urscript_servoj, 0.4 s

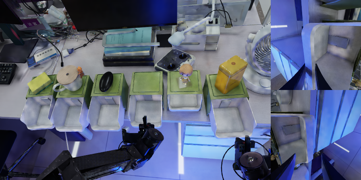R joints 36 43 15 -13 26 111, 238 -217 83, 78 5 -62, -62 -5 -78, 45. L joints -47 92 36 9 -36 -121, 316 110 53, 78 0 -63, 63 -1 78, 18. Camera 13 7 852, 51 19 -84, 8 -98 -17
servoj([0.6294, 0.7561, 0.2605, -0.2272, 0.4469, 1.9403]) # right
rq_move(123) # right
servoj([-0.8125, 1.6134, 0.6341, 0.1625, -0.6217, -2.1186]) # left
rq_move(203) # left

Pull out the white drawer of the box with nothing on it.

rq_move(121) # right
servoj([-0.8441, 1.5849, 0.6081, 0.1376, -0.6481, -2.1559]) # left
rq_move(212) # left
